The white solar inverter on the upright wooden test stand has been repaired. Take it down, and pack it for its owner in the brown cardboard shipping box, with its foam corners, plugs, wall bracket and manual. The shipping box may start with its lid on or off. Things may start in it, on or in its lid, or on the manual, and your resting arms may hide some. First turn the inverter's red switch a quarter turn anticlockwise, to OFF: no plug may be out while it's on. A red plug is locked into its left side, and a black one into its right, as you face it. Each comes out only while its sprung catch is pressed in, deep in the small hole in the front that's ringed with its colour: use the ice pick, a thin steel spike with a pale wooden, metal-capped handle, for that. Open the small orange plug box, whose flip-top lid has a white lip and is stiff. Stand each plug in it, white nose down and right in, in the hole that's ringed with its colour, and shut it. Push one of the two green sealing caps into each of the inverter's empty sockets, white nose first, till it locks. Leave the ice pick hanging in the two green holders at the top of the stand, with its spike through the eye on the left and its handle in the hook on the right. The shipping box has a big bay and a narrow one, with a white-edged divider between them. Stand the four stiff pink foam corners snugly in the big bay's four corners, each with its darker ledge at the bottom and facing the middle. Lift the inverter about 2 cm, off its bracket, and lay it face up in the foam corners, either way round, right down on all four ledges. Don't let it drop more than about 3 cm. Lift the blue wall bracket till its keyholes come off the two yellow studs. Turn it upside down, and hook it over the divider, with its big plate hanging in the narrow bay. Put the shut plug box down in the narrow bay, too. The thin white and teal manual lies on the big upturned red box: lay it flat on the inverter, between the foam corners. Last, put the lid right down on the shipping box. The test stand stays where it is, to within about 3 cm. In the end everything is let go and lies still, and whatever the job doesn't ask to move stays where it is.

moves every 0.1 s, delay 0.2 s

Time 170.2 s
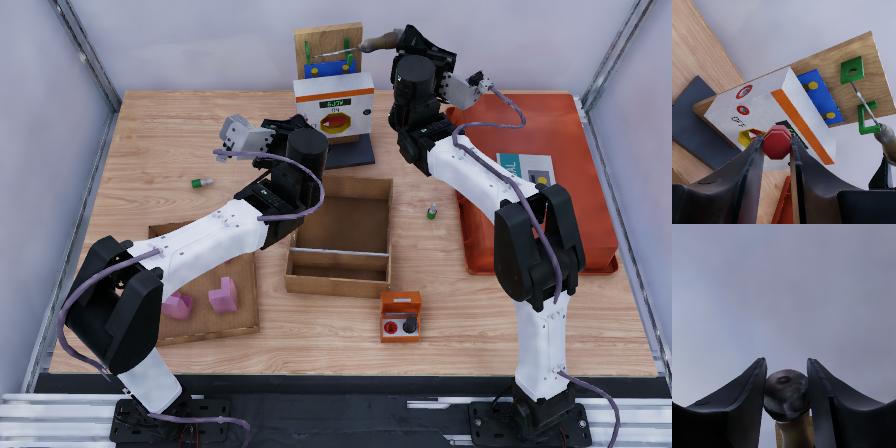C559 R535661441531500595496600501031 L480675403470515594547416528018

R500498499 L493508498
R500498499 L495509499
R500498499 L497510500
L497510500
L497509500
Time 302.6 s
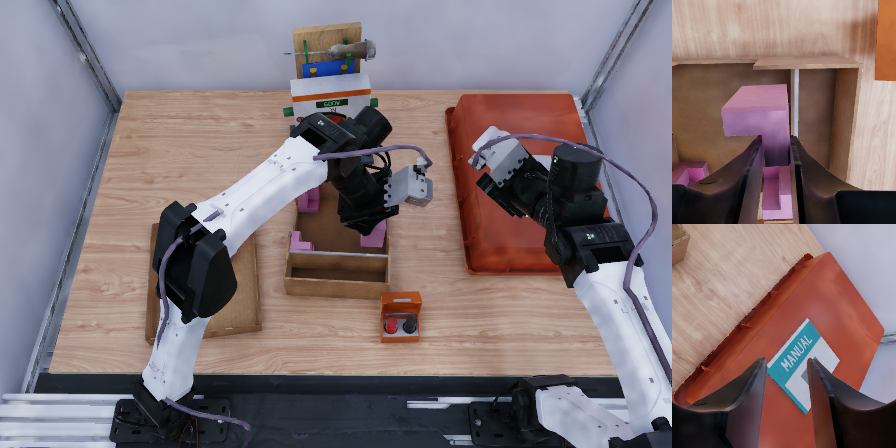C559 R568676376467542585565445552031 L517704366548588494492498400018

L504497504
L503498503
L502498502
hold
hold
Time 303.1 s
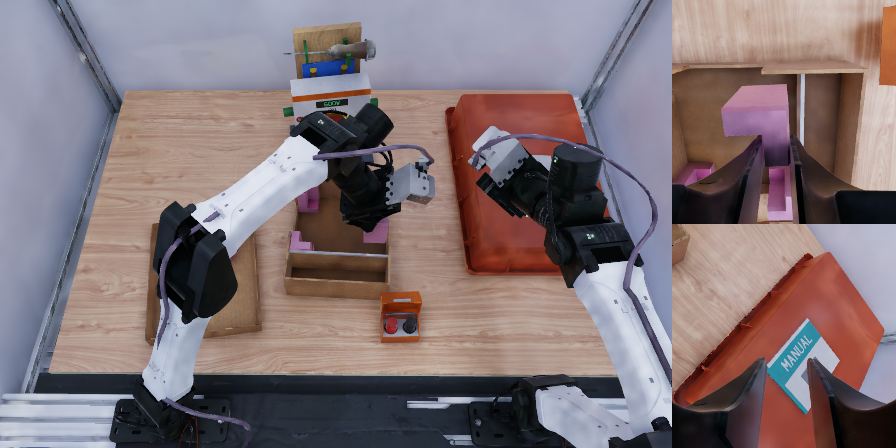C559 R568676376467542585565445552031 L519703368550587496492500400018

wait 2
L499507500499501500490
L499514500498501499490
L498522500498502498490
L497530498497502498490
L497536497497502498490
L501534497498502497490
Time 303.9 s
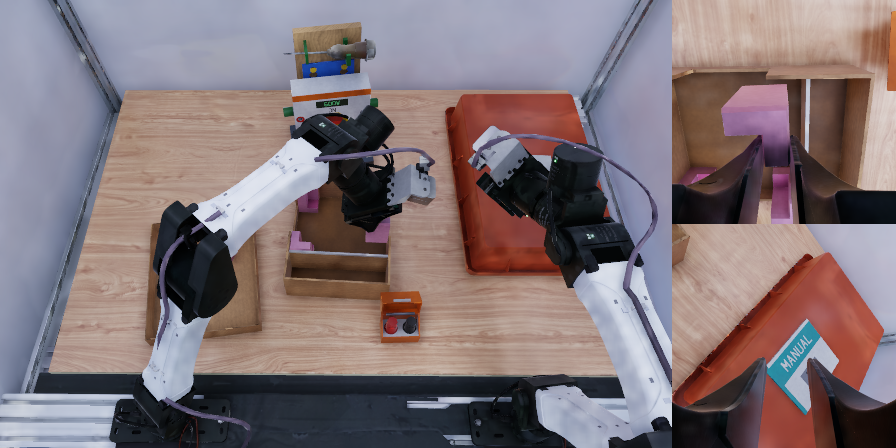C559 R568676376467542585565445552031 L519708368549587496492499400018

L503531498500502496490
L504529498500502496490
L503524499500502496490
L502519499500501496490
L501512498499501497514
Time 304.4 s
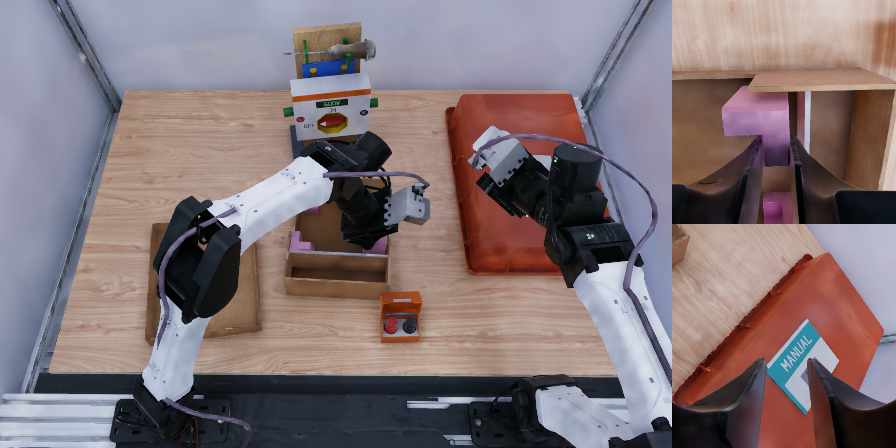C559 R568676376467542585565445552031 L519721367549587495492498400018

L500509496498501498510
L499504496498502498509
L498505495498502499500
L497505494497502499500
L496505493497501500500
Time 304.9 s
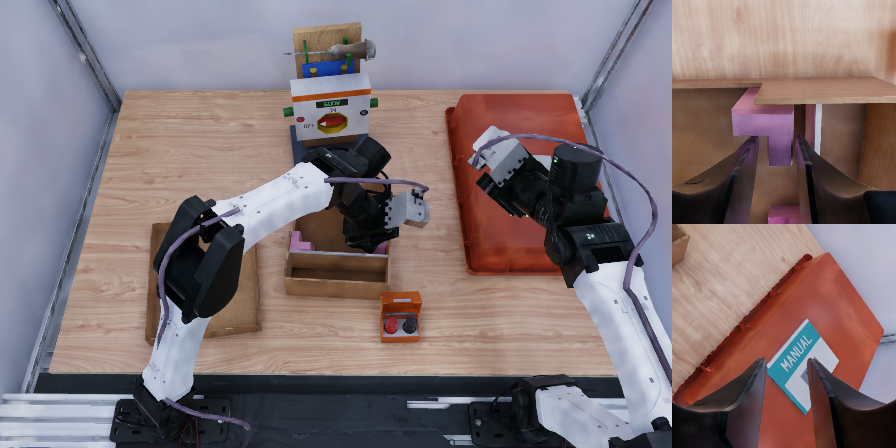C559 R568676376467542585565445552031 L520723368551586497492501400027

L496498494497501500500
L496489496
L497472498
L497457498
L487449498500495499500
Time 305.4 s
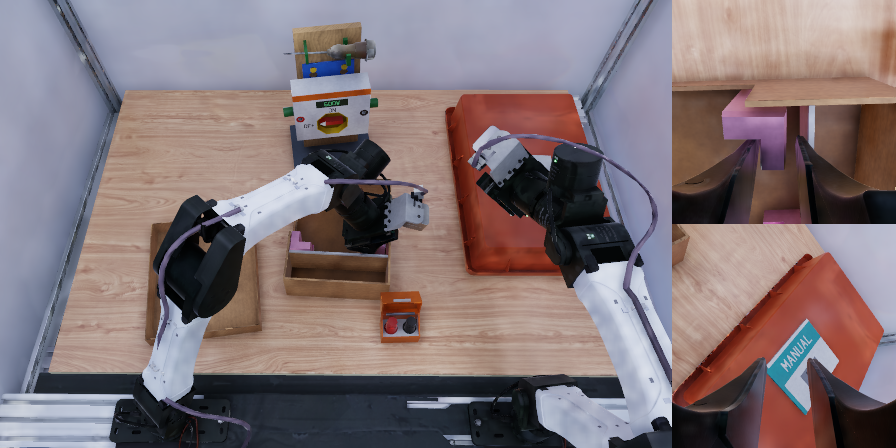C559 R568676376467542585565445552031 L520724367551586494491498400027

L475450498501490498500
L473464495500490499500
R487508501494502499500 L463470496501485498500
R474517502487503498500 L459478498502481498500
R470520502485504498500 L459487497501481498500
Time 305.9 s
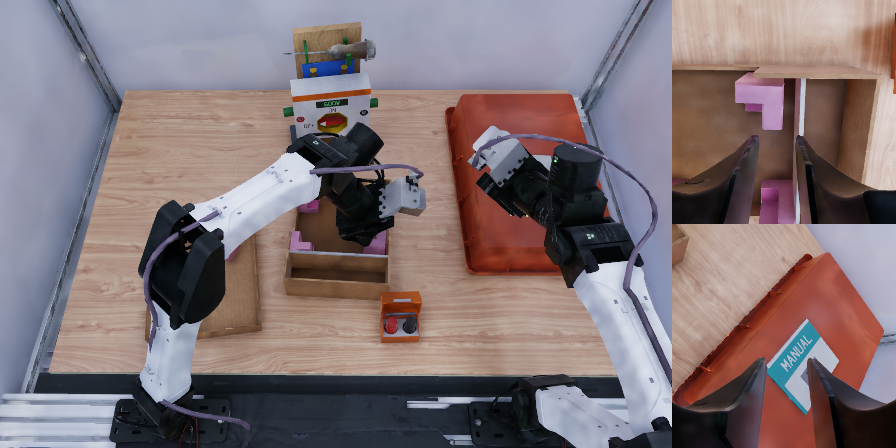C559 R568676376468542585565445552031 L516710366554584498497500400027

R467526500480505498500 L459484504504478497506
R473529496478509497500 L460481509507476495506
R479525496480509497500 L464484508507478496505
R474528494479509496496 L462484508507477496500
R474531492477509496500 L462485510507476496500
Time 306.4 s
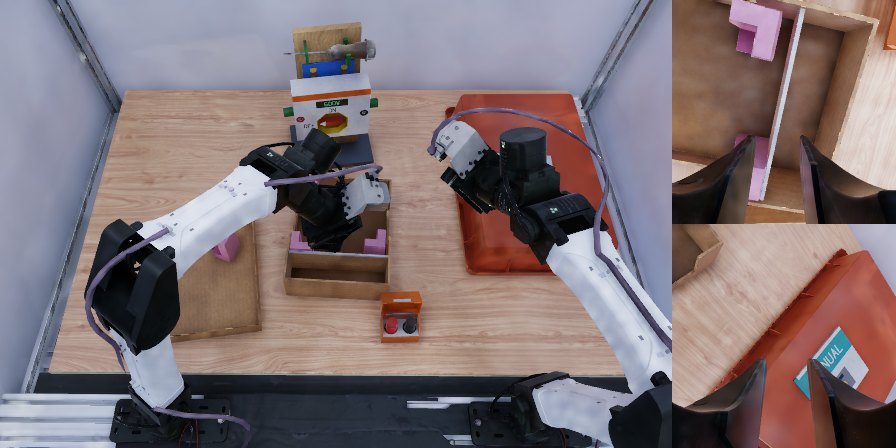C559 R553683379470558576564453561031 L499709362554584509520497402032

R477526493479508496500 L464490509506478497500
R474528492478508496500 L460491509506477497505
R474530490477508496500 L459491509507476496505
R477525489479508496500 L463493507506478497500
R473528488478507496495 L460493508507477497500
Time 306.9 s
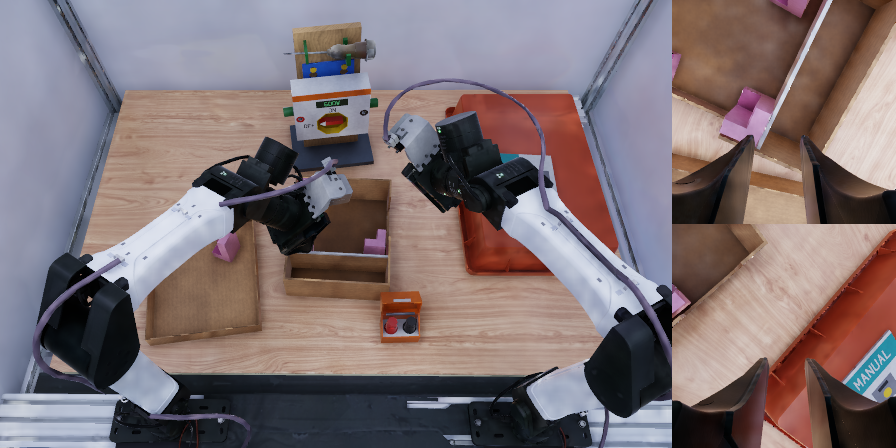C559 R542691380476574563567465566028 L486708362553581524542499409037

R474529486476508495495 L460494509507476497500
R477524487478507495500 L462498508506478497500
R474527486477507494500 L459499507506477497505
R474529483475507493500 L458499508507476497505
R478524483477506494500 L462500507506478497500
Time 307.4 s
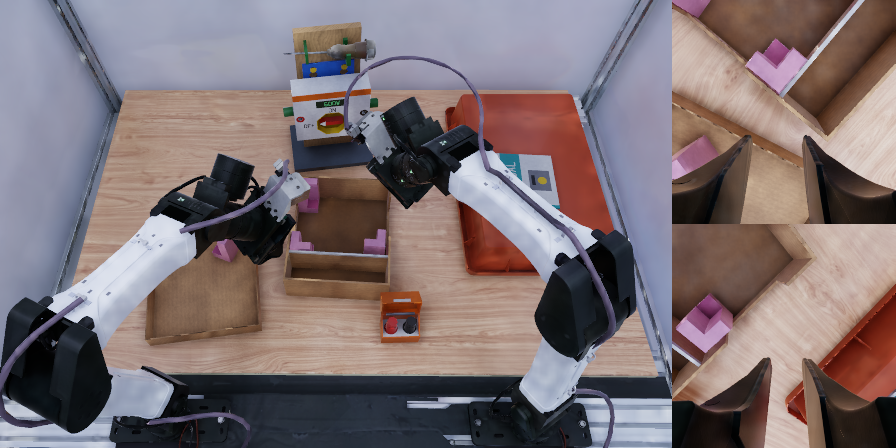C559 R529700382481586547570478568024 L472709361549578539563500422038

R475527481475506494500 L459501507506477497500
R475529477473506494500 L458502508506477497500
R478523478476505495500 L461503507506479498500
R481528476477504495500 L458504507506478498500
R489530472478503494500 L458504507507477498500
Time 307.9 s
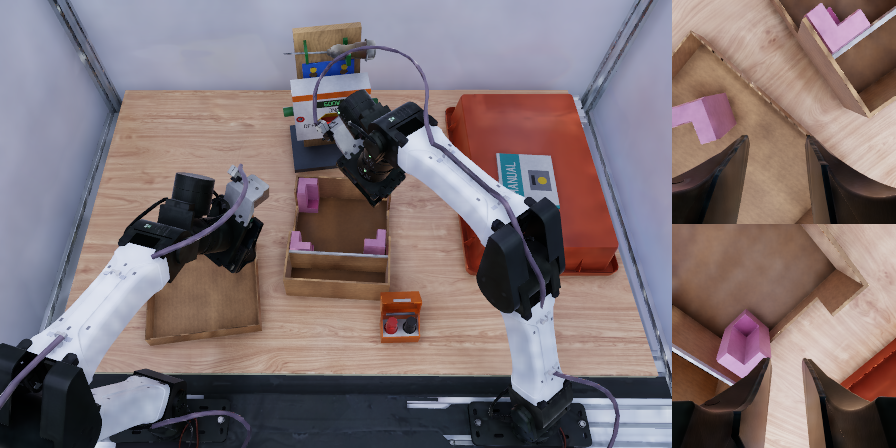C559 R516708385486594530574490567024 L457712361540576552580499440042

R493523475482503494500 L461504507506479498500
R497528477484502493500 L474509515505483499500
R502533477485501492500 L488514525505488500500
R504538478485500492500 L494512523505492500500
R504542481485500491500 L494508518504494501500
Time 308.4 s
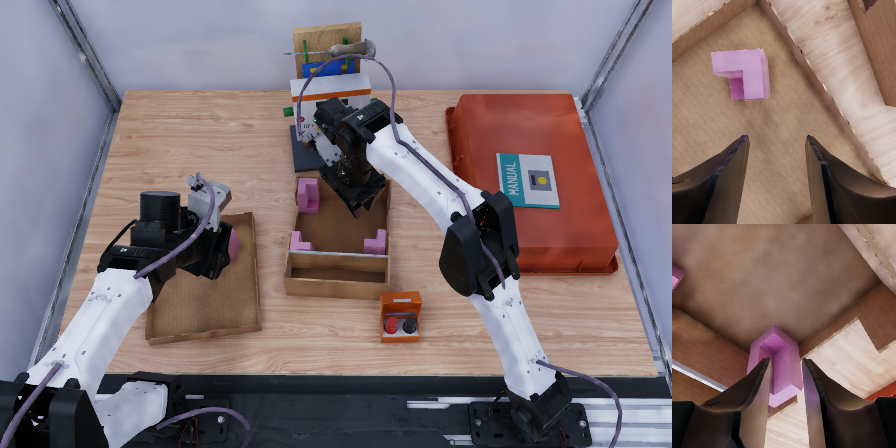C559 R511718383490598516576497565024 L446716362531573561590498457042

R505543481485500490500 L493498513505495501500
R505540482486500491500 L494493512506495501500
R505527482488500492500 L494495509504495501500
R504517483490500493500 L494496507503495502500
R503511484491500494500 L494497505502496502500
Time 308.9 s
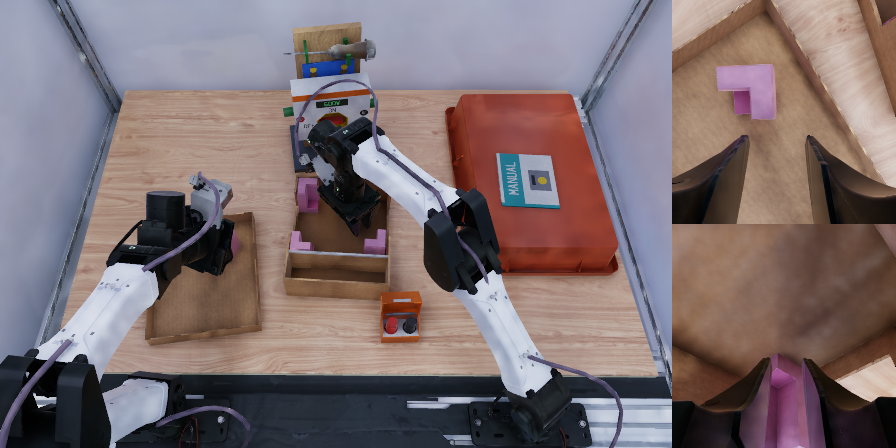C559 R512734381498600505575498566024 L446719365530572563591498459042

R504508483491500494500 L496498503502498501500
R506506481491500494500 L498498502
R506504480491500494500 L499499501
R506501481492500495500
R507500478493500495500
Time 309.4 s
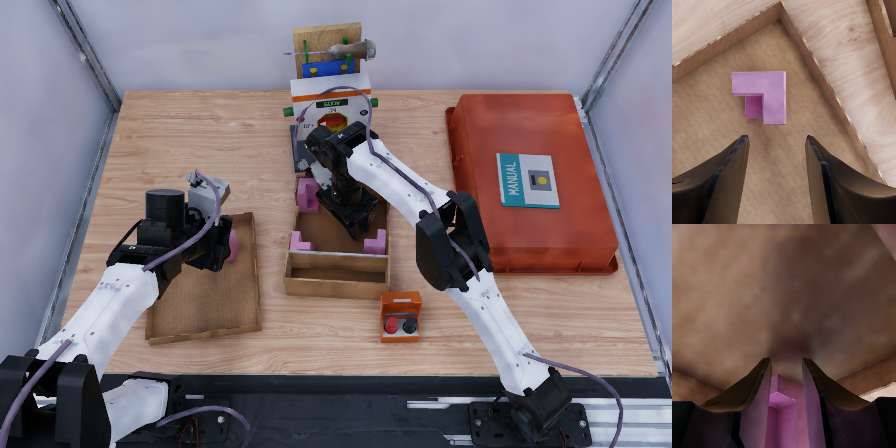C559 R511736382499600504576498565024 L445718366527571565592500461042

R509501474493500495500
R509502475493500496500
R510500474493499496500
R511499473493499496500
R512499471493499495500
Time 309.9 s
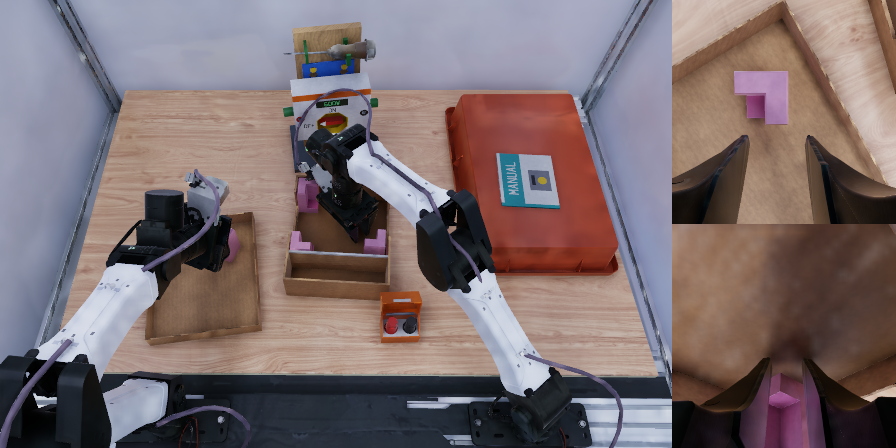C559 R511737381499600504576498565024 L445718366527571565592500462042

R513498470492499495500
R513498471492499495500
R511498474492499495500
R511498476492499495500
R510498477492499495500
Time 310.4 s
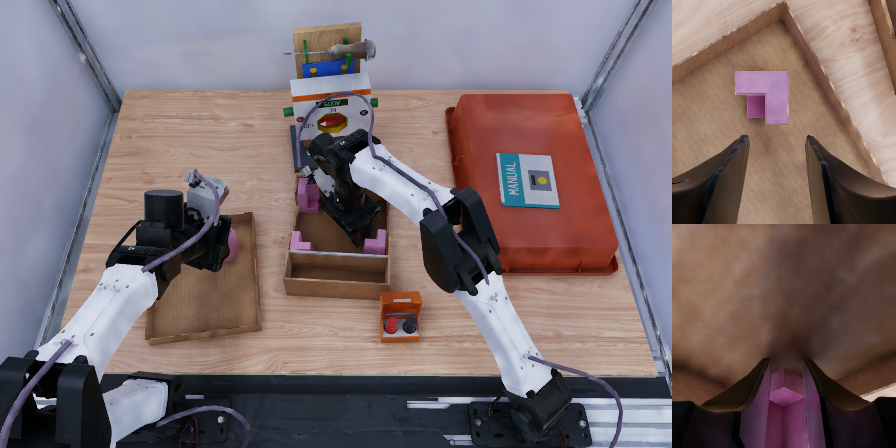C559 R512737379498600504576498565024 L445718366527571565592500462042

R510498477492499495500
R510498477492499495500
R510498477492499495500
R510498478493499495500
R509499481493500495500
R508499483494500496500
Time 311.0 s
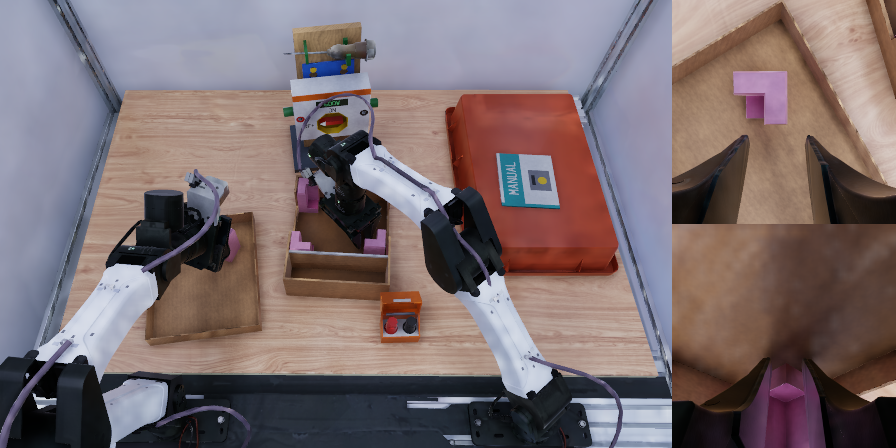C559 R513737377499600503576498565024 L445718366527571565592500462042

R505498490496500497500
R501498500
R500497504
R499498505
R498497506
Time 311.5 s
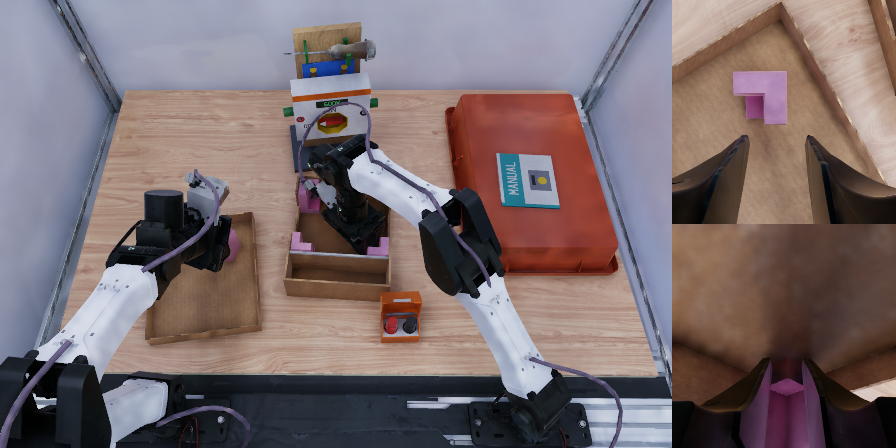C559 R515737372504600496575500566024 L445718366527571565592500462042

R498498505
R498498505
R497498504
R497498504
R497498504
R498498504
R498499502
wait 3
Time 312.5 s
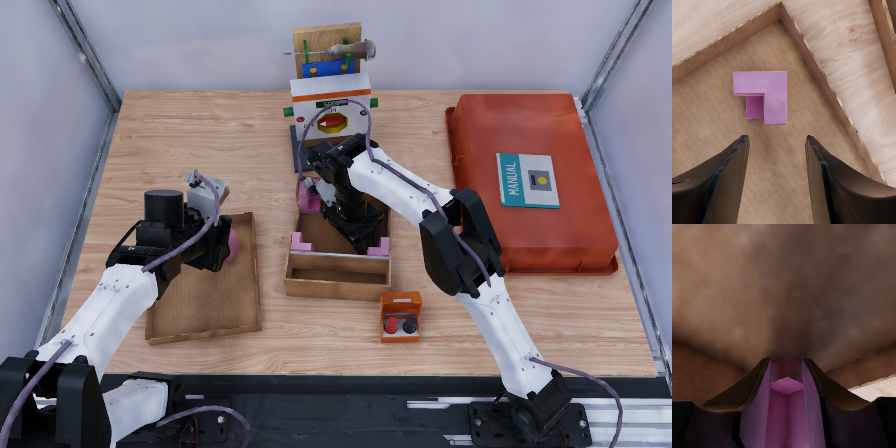C559 R515737372503600497575499566024 L445718366527571565592500462042

L502504504
L503508508
L504511511
L504510510
L504507510
L505504510
L505505511
L506507511501500500500
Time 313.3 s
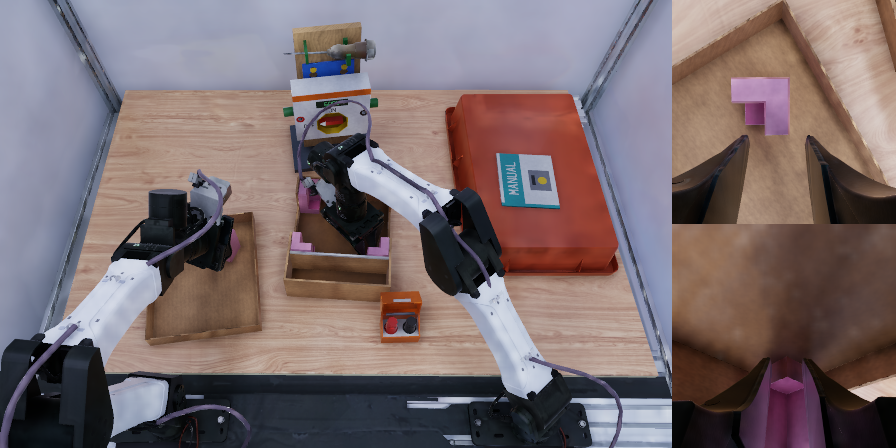C559 R515737372503600497575499566024 L445721368527571565592499462042

L507507511
L506506510
L505503508
L504500507
L504500505
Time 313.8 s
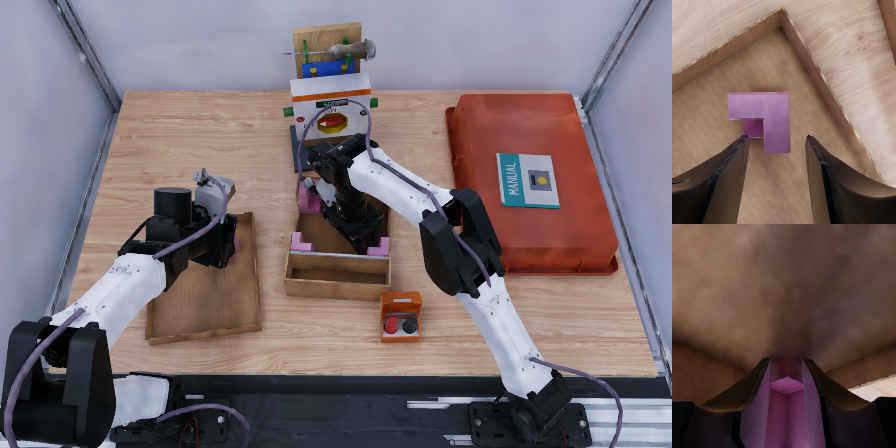C559 R515737372503600497575499566024 L446724370528572564592499461042

L504500504
L503501504
L502501503
L501500503
hold
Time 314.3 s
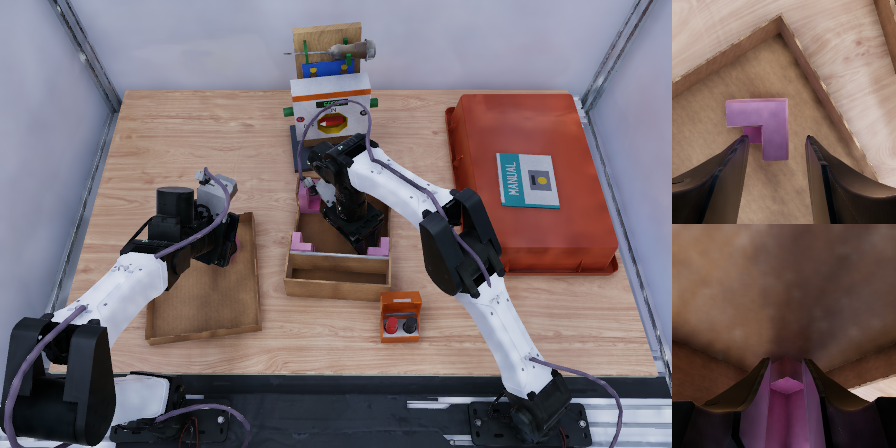C559 R515737372503600497575499566024 L447724371528571565592500461042

hold
hold
hold
hold
R497497504
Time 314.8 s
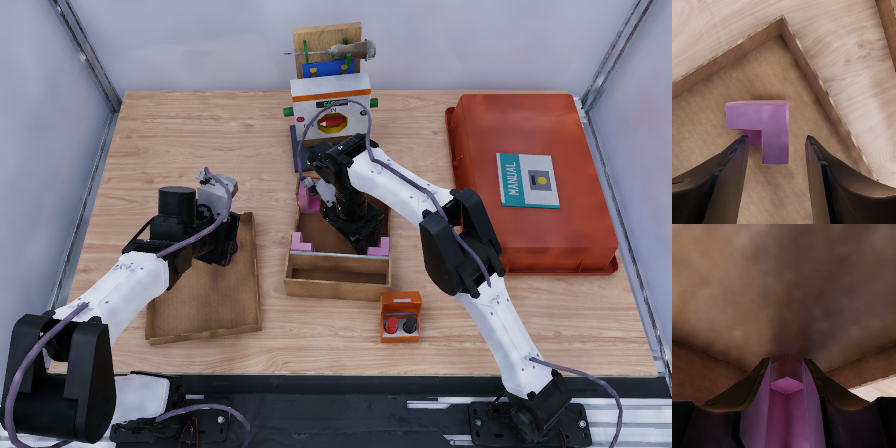C559 R515737372503600497575499566024 L447724371527571565592500462042

R494493508500501501500
R492478509503501503500 L500499500501501500460
R494470506504501504500 L500499500500501500460
R500481499 L500499500500501500471
R501470498503500503500 L504481501500500500483
R499456501507500506500 L508463502500500500483
R506451501510502508500 L520455506500499500483
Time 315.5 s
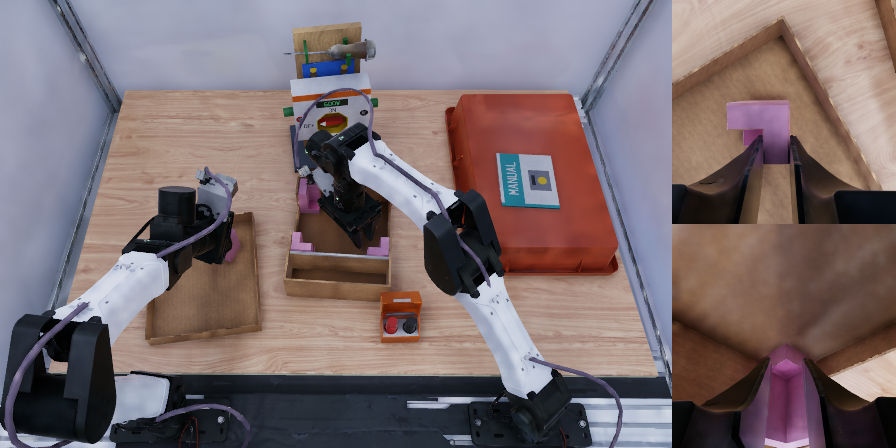C559 R513730374501600500575499566024 L447724371527571565592500462017

R515453500512504508500 L528454508501496500490
R524464498511505507500 L533465505499494500490
R518479505509505506500 L521481500497493501490
R520487509510506506500 L519486502496491501490
R523490509511507506500 L520486504496490501490
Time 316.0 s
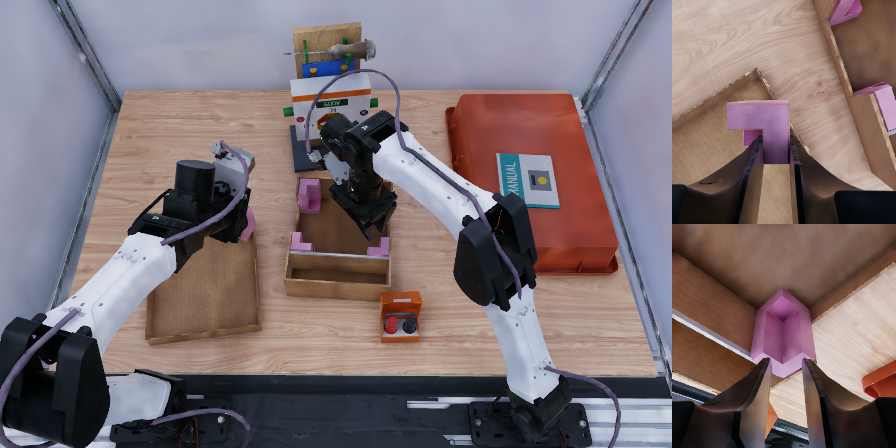C559 R519713371493599510577499564024 L460708376530568567591500459017

R532489504512508506500 L529479508497491501490
R524484508513507507500 L523481507499492500490
R523479512515507508500 L522482508499491501490
R524481512516507507500 L522486507498490501490
R531486508514508506500 L530483510498490501490
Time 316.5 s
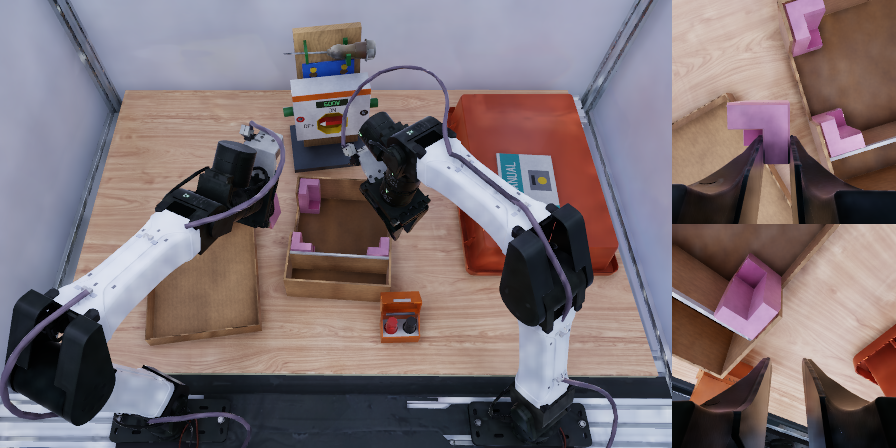C559 R530708369488597520582499557024 L470702378526569568594499465017

R526488509512507505500 L523486508499492501490
R526484512514507505500 L522489508499491501490
R526484511514507505500 L523491508499490502490
R533485508514507505500 L532490511500490502490
R527486509512506504500 L525492508500492502490
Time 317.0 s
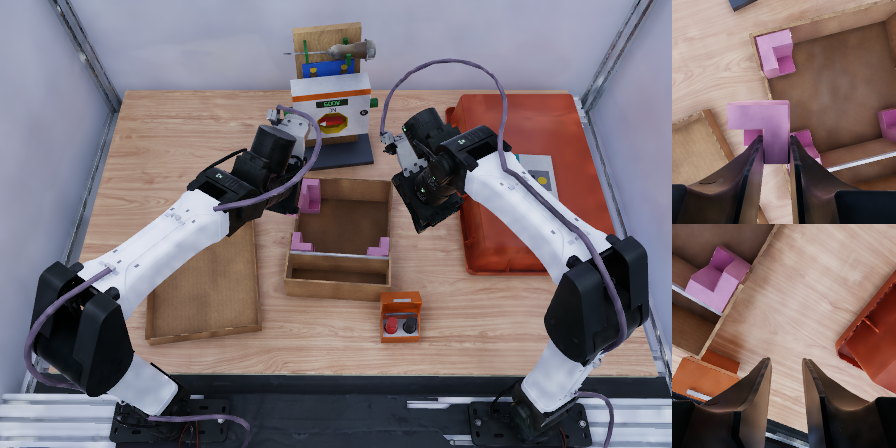C559 R541702367484593532587498549024 L483697382522570568596499470017

R526484510513505505505 L523496508500491502490
R526485510513504505505 L523498510500490502490
R532486507513505505505 L532498513500489501490
R526487508512504504500 L526500509500491501490
R524483509513504505500 L523504508499491502490
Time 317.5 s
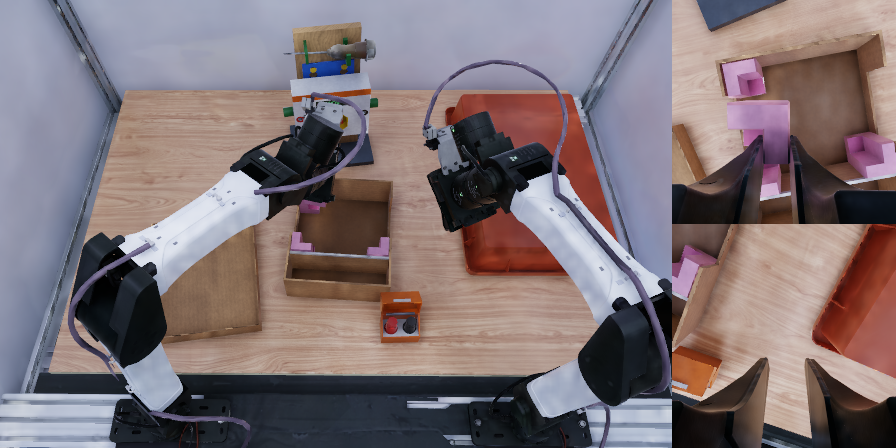C559 R555696365484588544592497539028 L498695387518569570597499476017

R524484509513503505500 L522505509500490502490
R530485508512504506500 L528504512501490502490
R525486508511503504500 L523506508501492502490
R520486509511502504500 L517508505500493503490
R515489510510500503500 L511506505500493503490
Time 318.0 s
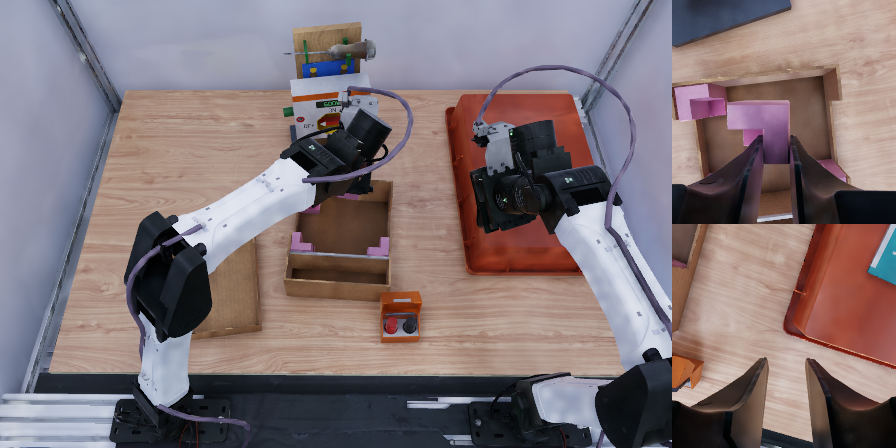C559 R568690363484581557596499529028 L513699391515569571598498482017

R515492510508500503500 L511501508501493502490
R515492511508501502500 L510502506501493502490
R511492512508500502500 L506503503500494503490
R508494511507499502500 L503503502500495503490
R507495512506499502500 L501502502500495503490
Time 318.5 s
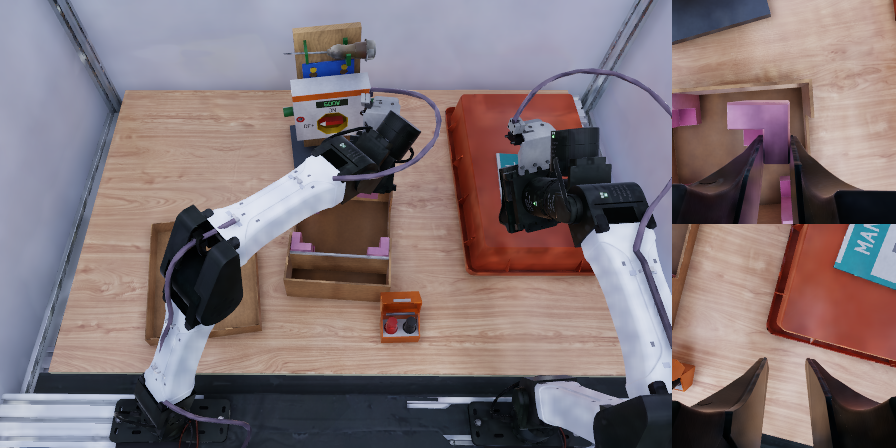C559 R574686362483576563597500526028 L520701394512569571599498486017

R507495512506499501500 L500501502501495503490
R507495512506499501500 L501501502501496503490
R508495512506499501500 L502501501501496503490
R506496512506499501500 L500500501501497503490
R503497512505499500500 L497499501501497503490
